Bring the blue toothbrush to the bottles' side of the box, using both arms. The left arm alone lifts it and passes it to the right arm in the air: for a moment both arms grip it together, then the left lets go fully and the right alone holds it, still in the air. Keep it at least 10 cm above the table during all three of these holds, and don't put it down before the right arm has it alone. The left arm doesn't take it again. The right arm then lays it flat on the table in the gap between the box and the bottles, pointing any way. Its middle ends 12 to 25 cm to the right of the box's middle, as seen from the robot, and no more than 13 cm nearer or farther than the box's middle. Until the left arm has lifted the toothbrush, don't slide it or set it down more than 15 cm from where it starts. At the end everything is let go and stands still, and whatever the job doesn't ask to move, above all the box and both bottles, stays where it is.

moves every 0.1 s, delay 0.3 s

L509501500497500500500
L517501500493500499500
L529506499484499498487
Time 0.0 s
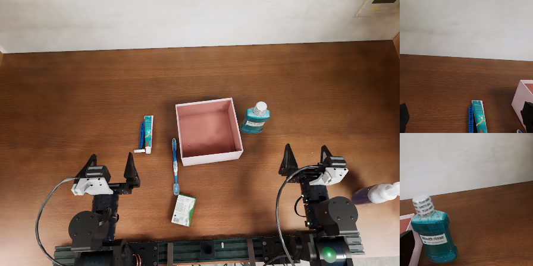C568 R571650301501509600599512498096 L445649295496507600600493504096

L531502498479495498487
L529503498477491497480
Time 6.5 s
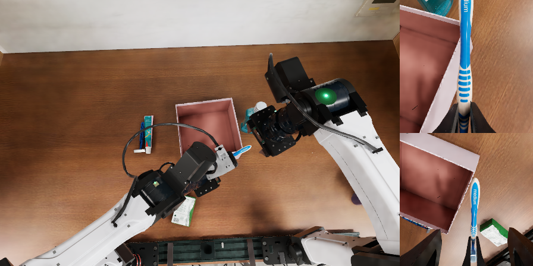C568 R537644301474597505548517414051 L512664291547578541548516414010

R498504500 L508485504503502497491
R498503500 L508485504503502497491
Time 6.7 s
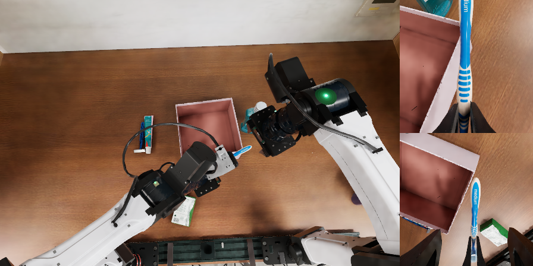C568 R537644301474597505548517414051 L512664291547578541548516414010

R499503500 L508485504503502497491
R499503500 L508485505503502497491
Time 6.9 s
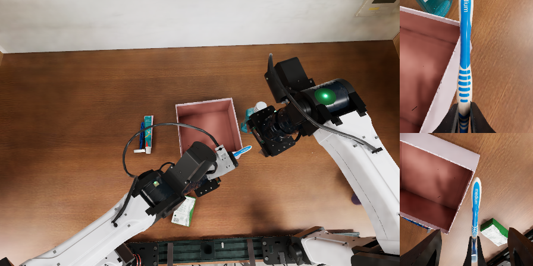C568 R537644301474596505547517414051 L512664291547578541548516414010

R499503500 L508485504503502497491
R499503500 L508484504503502497491
R499503500 L508484505503502496491
R499502500 L508484505503502496491
R499502500 L508485504503502497491
R499502500 L507485504503502497491
R499502500 L507484504503502497491
R499502500 L508484504503502497491
R499502500 L508484505503502497491
L508485504503502497491
L507485504503502497491
L507485504503502497491
L507486504503502497491
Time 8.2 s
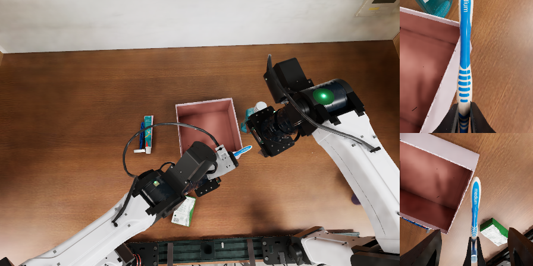C568 R536645301474597504547516413051 L512663291547578541548516414010

R498506501 L504493502501501498491
R497513501 L500500500500500500491
R496522500498500501500
R496526499
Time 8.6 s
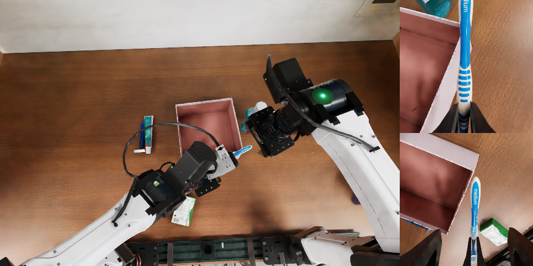C568 R536645301474596504547517414051 L512663291547578541548516414010

R495529498497500501500
R494529498497500501500
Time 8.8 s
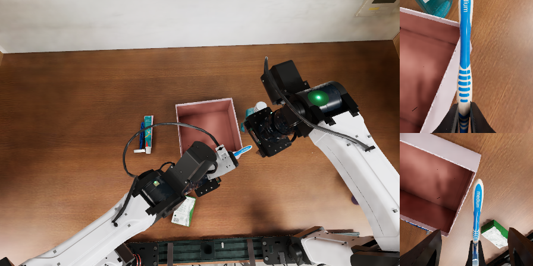C568 R535649302474596504548517414051 L512663291547578541548516414010

R494527498497500501500
R495524498
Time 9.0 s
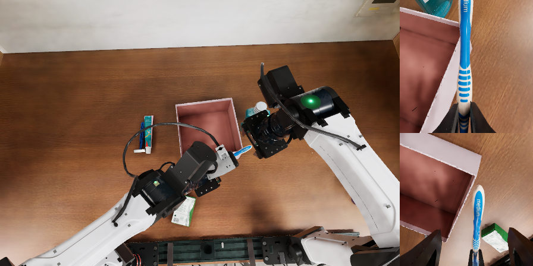C568 R534654302473596503547516414051 L512663291547578541548516414010

R497517498
R498511498
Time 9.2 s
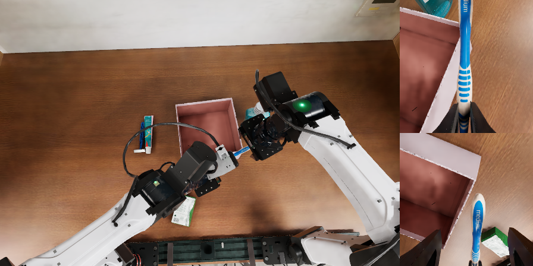C568 R533659302472596502548516413051 L512663291547578541548516414010

R499505499499501501460
R500501500500500501460
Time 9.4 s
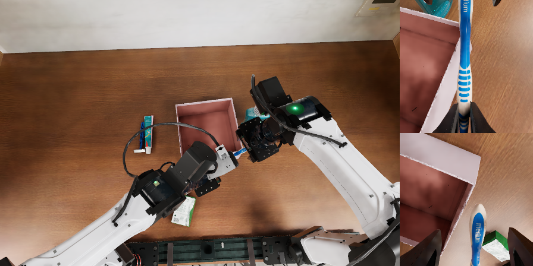C568 R532663302472596501548515413051 L512663291547578541548516414010

R500500500500500501470
R501500500500500500487
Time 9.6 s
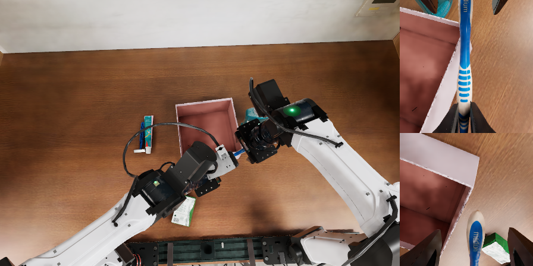C568 R532664302472596501547515413031 L512663291547578541548516414010

R501500500500500500489
R501499500500500500489
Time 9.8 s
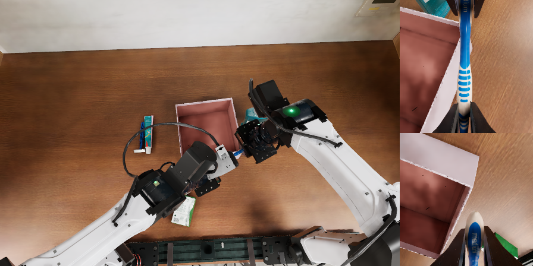C568 R532664302472596501547515413013 L512663291547578541548516414010

R501500500500500500489
R501499500
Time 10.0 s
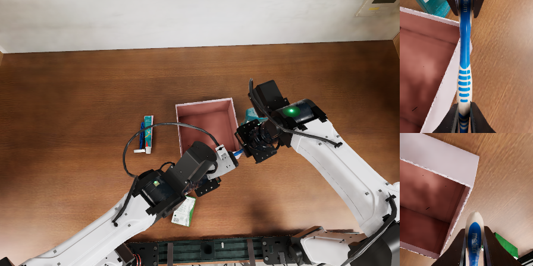C568 R532664302472596501547515413012 L512664291547578541548516414010

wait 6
L500499500500500500536
L500499500500500500536
L501499500500500500524
hold
hold
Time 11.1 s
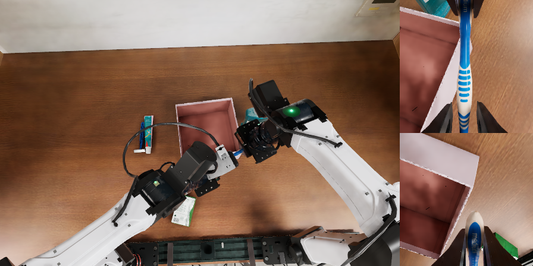C568 R532664302472596501547515413012 L512664291547578541548516414044

hold
L498492498500500500540
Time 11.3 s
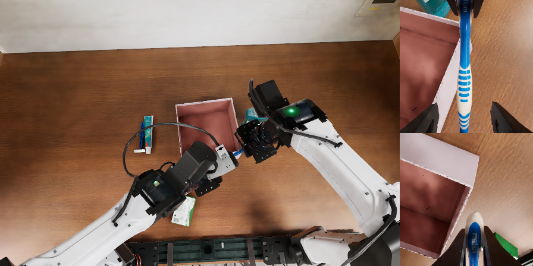C568 R532664302472596501547515413012 L512664291547578541548516414045

L495485495500500500540
L484470492501500499529
L476454491503500496511
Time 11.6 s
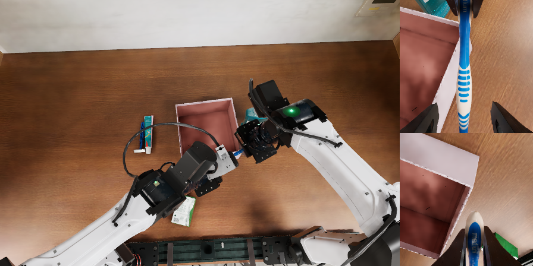C568 R532664302472596501547515413012 L512664291547579540548516414066

R507494502 L465453494505501494505
R514490504 L456463498505501495500
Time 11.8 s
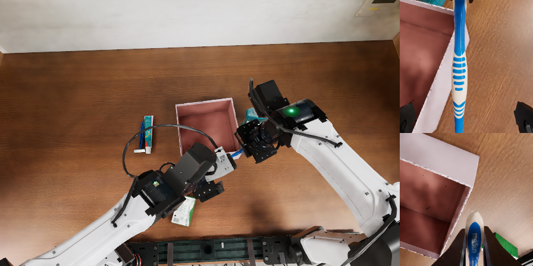C568 R532664302472596501547515413012 L509664288543582537547515413090

R533481512499500499490 L454478499504502497500
R548472520498500499490 L456489497504504498500
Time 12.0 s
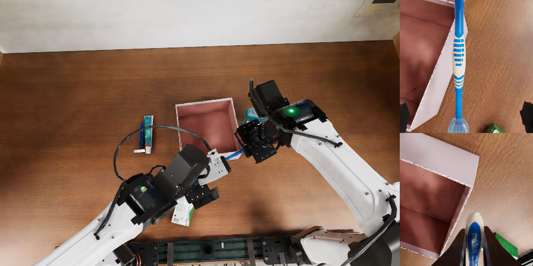C568 R532664301472596500547514413012 L503657286545581538548514414094

R560482527496499497490 L467495496503505498500
R564498528492496496490 L478501494501506499500
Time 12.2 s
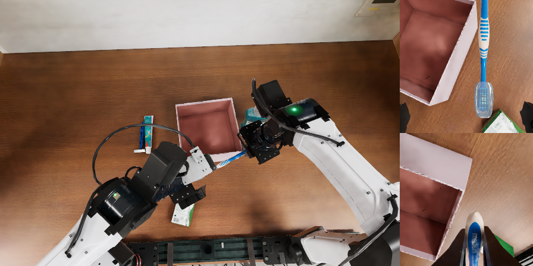C568 R537663300473596497546510412012 L494653286545579541551515415094

R558526523490495495490 L491501495501507499500
R551544521491494495490 L497502495500505500500
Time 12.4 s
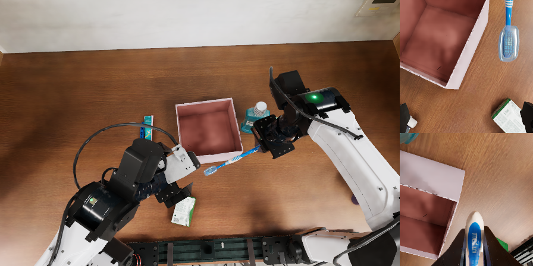C568 R547658304474596494542506410012 L486651286545578543552516416094

R538559514493494494490 L500502495500504500500
R530567510495495494490 L499502496
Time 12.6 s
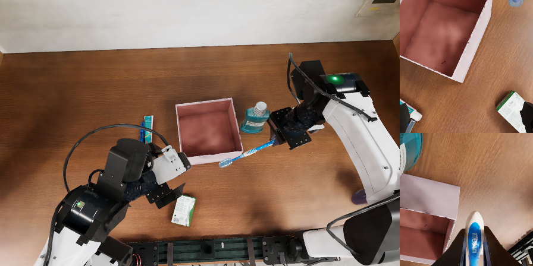C568 R557660307474596487542498409012 L484651286547578542550516415094

R521566501495496495490 L499501497
R516562497495497496490 L498501497
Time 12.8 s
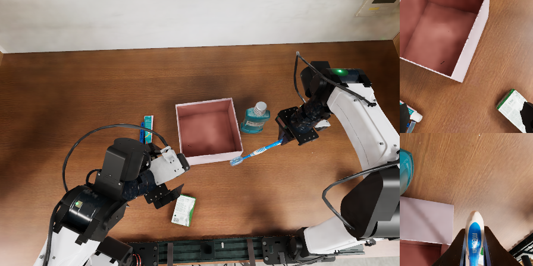C568 R562667309475595482543494410012 L484651286547578541549516414094

R512550497497498497490 L498501497
R509542496498499497490 L498501498
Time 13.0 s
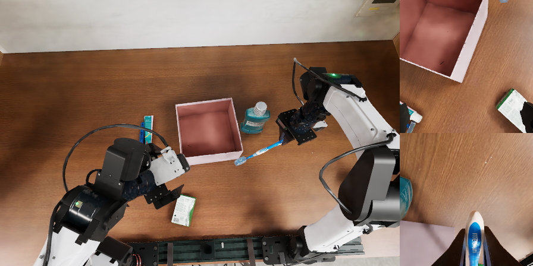C568 R566681312477595480544492411012 L484651286548578541548516414094

R508530496498499497490 L498501498
R508523496498499497490 L498501498
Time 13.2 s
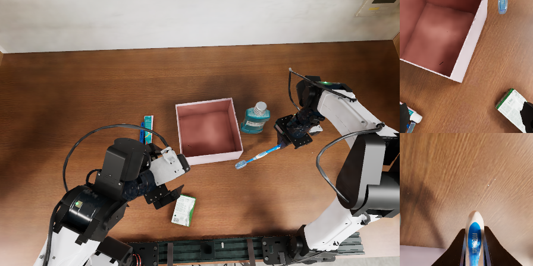C568 R567689312478595479545491411012 L484651286548578541548516414094

R507516497498499498490 L498501498
R507512498 L498501498
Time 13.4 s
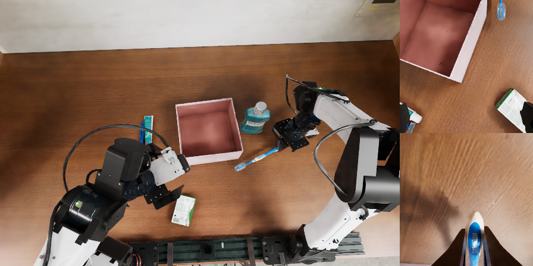C568 R567694312478595479545491411012 L485651286548578541548516414094

R507509498499499498526 L498501498
R507508498499500497526 L498501498
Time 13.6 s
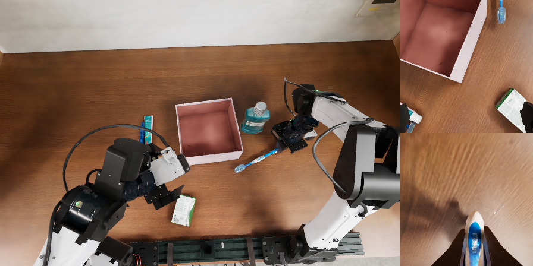C568 R567696311478595479545490411012 L485651286548578541548516414094

R506508498499500497518 L499501498
R506507499
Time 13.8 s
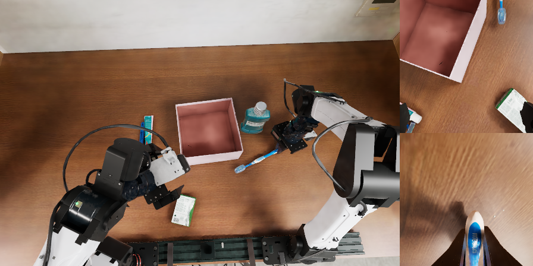C568 R567696311478595478546490412018 L484651285548578541547516413094

R506507499
R506507499
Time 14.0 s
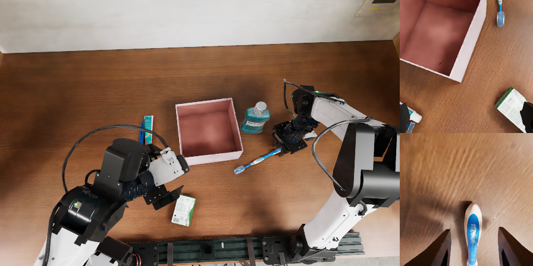C568 R567697311478595478546490412036 L484651285548578541547516413094

R506499498
R506492498
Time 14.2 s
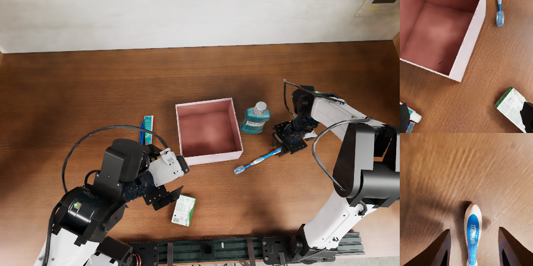C568 R567697311478595478546490412036 L484651285548578541547516413094

R507476495
R507460492501500497500
R508450489505500497500
R508449487507500497500
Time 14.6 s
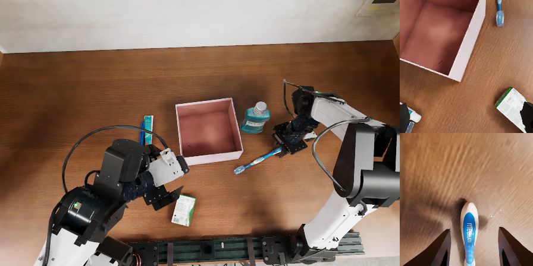C568 R567696308478594474546486412036 L484652285548578540547516413094

R509455481506500497500
R508462476504499497500
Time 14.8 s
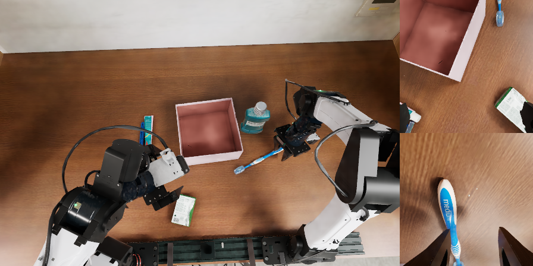C568 R567688305478594473546486412036 L484652285548578540547516413094

R507474480502499497540
R507483487501499497540
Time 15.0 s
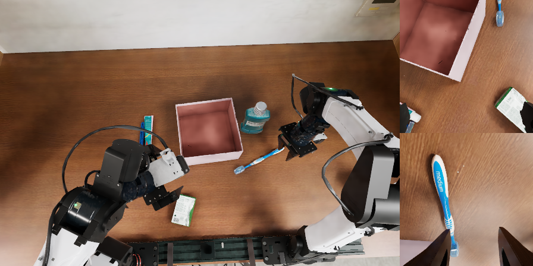C568 R568679302478595477545489411036 L484652285548578540547516413094

R507493493500499497538
R507497497500499497520
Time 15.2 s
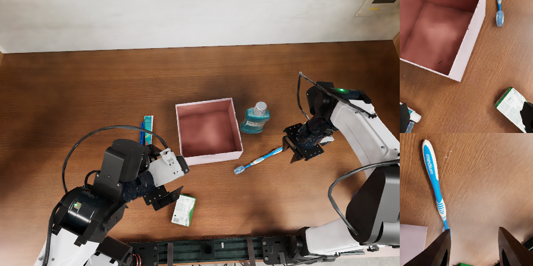C568 R568673298478595478545490411057 L484652285548578540547516413094

R507498499501500497509
R507498499501500497500
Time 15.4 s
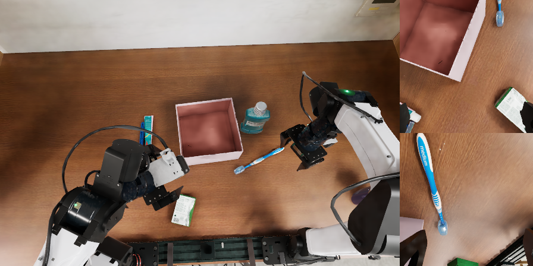C568 R568671297478595478545490412086 L484652285548578540547516413094

R507498499501500497500
R507498499501500497500
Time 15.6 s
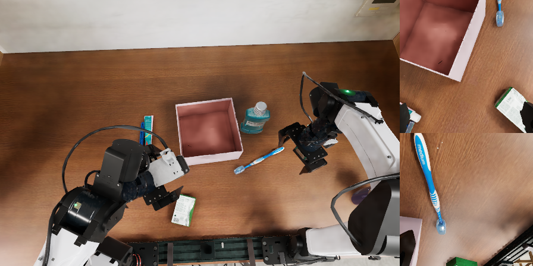C568 R568671297478595477546490412095 L484652285548578540547516413094

R507498499501500497500
R507498499501500497500
R506499499
R504500499
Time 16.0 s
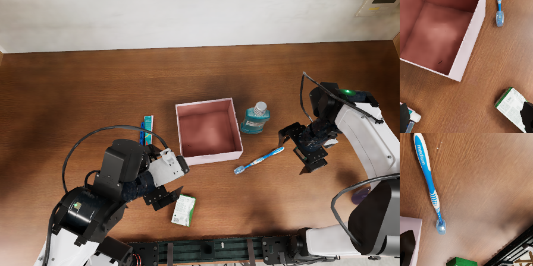C568 R568671297478595478545490411095 L484652285548578540547516413094

R502500499
hold
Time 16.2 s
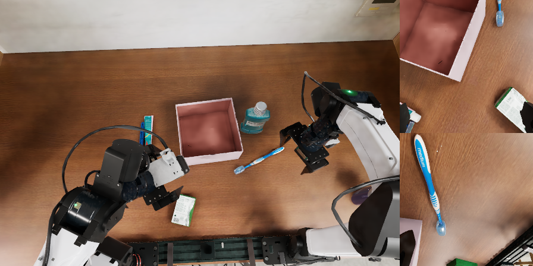C568 R569671297479595478545490411095 L484652285548578540547516413094

hold
hold
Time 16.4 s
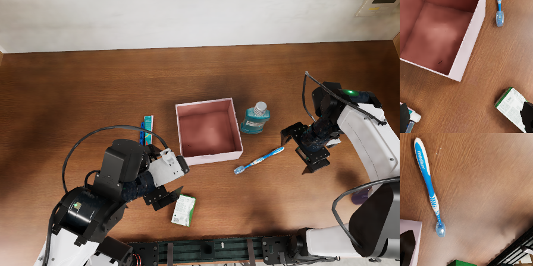C568 R569671297480596478545490411095 L484652285548578540547516413094

hold
hold
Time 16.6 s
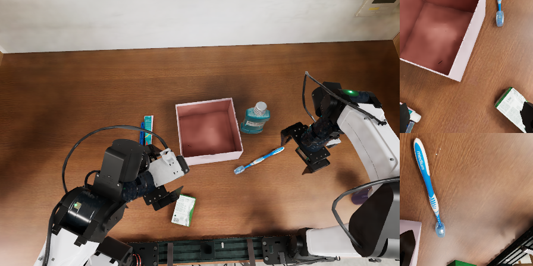C568 R569671297480596478545489411095 L484652285548578540547516413094

hold
hold
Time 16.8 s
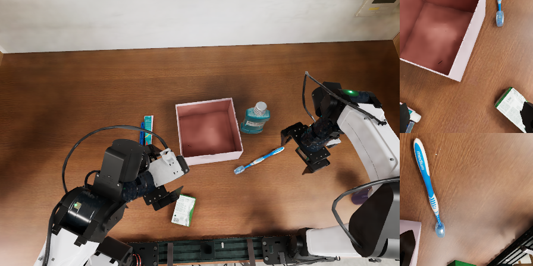C568 R569671297480596478545489411095 L484652285548578540547516413094

hold
hold
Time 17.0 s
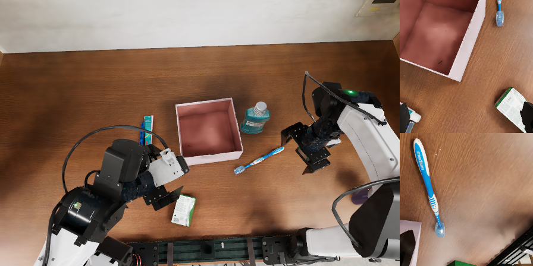C568 R569671297480596478545489411095 L484652285548578540547516413094

hold
hold
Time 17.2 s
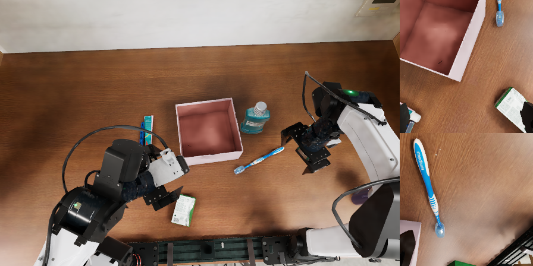C568 R569671297480596478545489411095 L484652285548578540547516413094

hold
hold
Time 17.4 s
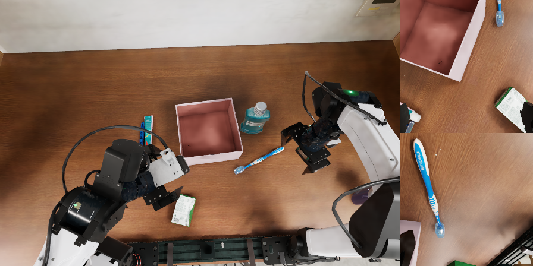C568 R569671297480596478545489411095 L484652285548578540547516413094

done
